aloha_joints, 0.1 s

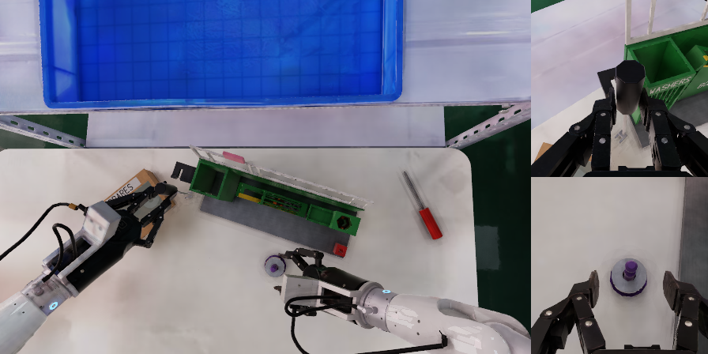R joints 73 -65 -96 61 -58 -30 7, 346 55 67, 6 67 -74, 100 -8 0, 61. L joints -42 33 38 -59 43 38 0, 504 281 172, 68 -47 -56, -57 -82 1, 22. Camera 470 4 870, 10 11 -99, 5 -99 -11
[-0.736, 0.580, 0.660, -1.036, 0.754, 0.655, 0.008, 0.23, 1.283, -1.126, -1.672, 1.069, -1.015, -0.531, 0.130, 0.65]

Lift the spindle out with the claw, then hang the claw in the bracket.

[-0.738, 0.584, 0.657, -1.027, 0.752, 0.659, 0.009, 0.00, 1.283, -1.126, -1.672, 1.070, -1.015, -0.531, 0.130, 0.66]
